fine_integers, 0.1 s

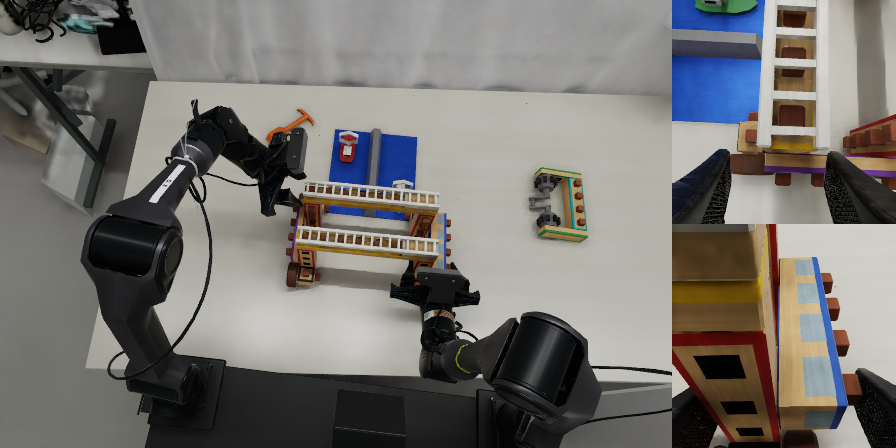R 266 -138 75, 87 0 -49, 2 -100 2, 74. L 368 140 153, 3 -53 -85, -100 -2 -2, 54. Camera -38 35 950, 39 3 -92, 11 -99 2
26573,-13780,7506,26971,429,15853,7436,36809,14000,15301,19290,-18927,5717,5365

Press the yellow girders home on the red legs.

26518,-14023,7503,26964,334,15837,3408,36458,14810,15414,19122,-19043,5518,5434
